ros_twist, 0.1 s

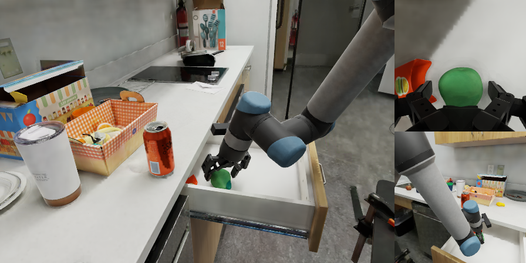R 607 -72 -127, 36 -2 -93, -56 -80 -20, 85. Camera 291 492 381, 51 -72 -47, -83 -55 -5

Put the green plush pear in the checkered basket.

twist: {linear: {x: 0.000, y: 0.000, z: 0.000}, angular: {x: 0.00, y: 0.00, z: 0.00}}
gripper: {position: 0.085}
